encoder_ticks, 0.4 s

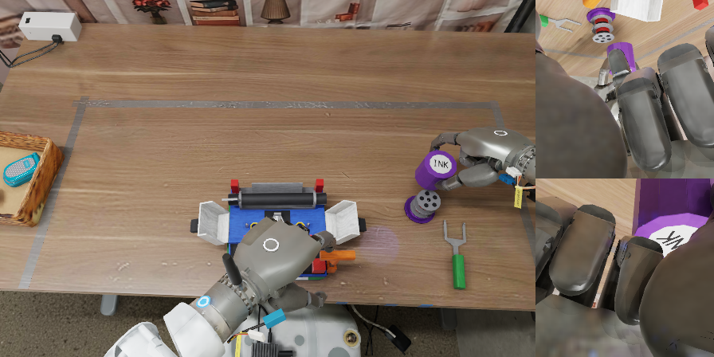R joints -64 -55 5 -100 -26 14 37, 528 -320 108, 2 17 -99, -100 4 -1, 57, tips -70 -131 232, -67 -203 233, -30 -138 134, -6 -138 134, 8 -149 123. L joints 85 16 24 -151 74 -2 -43, 309 -58 198, 6 -35 -93, 97 -19 14, 58, tips -72 131 223, -72 202 224, -35 150 122, -17 156 123, 5 158 114. Camera 182 13 778, 44 1 -90, 1 -100 -1
1324,1428,2110,909,1754,2206,2474,57,-70,-131,232,-67,-203,233,-30,-138,134,-6,-138,134,8,-149,123,3020,2230,2323,327,2895,2025,1557,58,-72,131,223,-72,202,224,-35,150,122,-17,156,123,5,158,114

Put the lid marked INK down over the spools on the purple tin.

1232,1411,2169,848,1772,2188,2459,43,-70,-131,232,-67,-203,233,-30,-138,134,-6,-138,134,8,-149,123,3020,2230,2323,327,2895,2025,1557,60,-72,131,223,-72,202,224,-35,150,122,-17,156,123,5,158,114
